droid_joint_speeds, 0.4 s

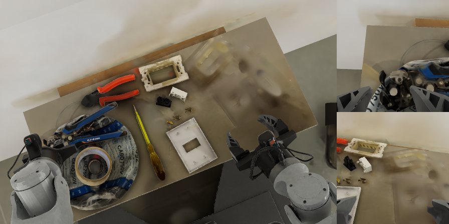R joints -137 -75 87 -107 8 3 -2, 261 -213 140, 81 11 -58, 15 -99 3, 79. L joints 97 -70 -78 -86 -33 41 13, 404 244 83, 52 -4 -85, 3 -100 6, 39. Camera 119 40 1276, 21 -8 -97, -36 -93 0

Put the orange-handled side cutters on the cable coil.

[0.00, 0.00, 0.00, 0.00, 0.00, 0.00, 0.00, 0.00, 0.02, 0.00, -0.03, -0.10, -0.02, 0.07, 0.03, 0.48]
